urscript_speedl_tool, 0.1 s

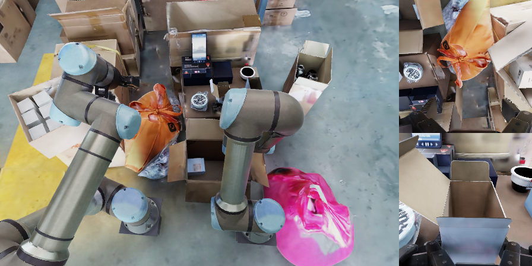R 142 1012 754, -6 58 81, 100 0 7, 66. L -269 671 573, 4 87 49, -100 1 7, 88. Camera 1403, 1 87 49, 100 -1 0

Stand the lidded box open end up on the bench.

speedl(in_tool([-0.012, -0.003, 0.009, -0.02, 0.08, 0.00]), a=5) # right
rq_move(60) # right
speedl(in_tool([0.000, 0.000, 0.000, 0.00, 0.00, 0.00]), a=5) # left
rq_move(0) # left
